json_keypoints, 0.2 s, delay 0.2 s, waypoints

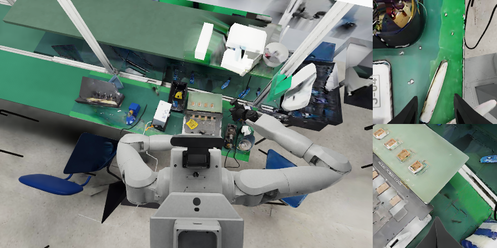R 485 -251 223, 51 43 -75, 64 -77 0, 0. L 268 -155 28, -5 -53 -85, -98 20 -6, 39. Camera 8 28 1436, 30 1 -95, 1 -100 -1
{"right": {"points": [424.2, -302.4, 313.0, 478.8, -243.5, 223.2, 491.6, -258.8, 223.3]}, "left": {"points": [274.4, -92.0, 129.9, 239.1, -149.6, 26.4, 297.2, -161.3, 30.1]}}

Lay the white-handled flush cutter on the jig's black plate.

{"right": {"points": [425.0, -301.9, 314.2, 478.6, -243.7, 223.3, 491.4, -259.0, 223.3]}, "left": {"points": [277.7, -93.8, 120.4, 241.9, -151.1, 17.0, 299.8, -162.6, 20.2]}}
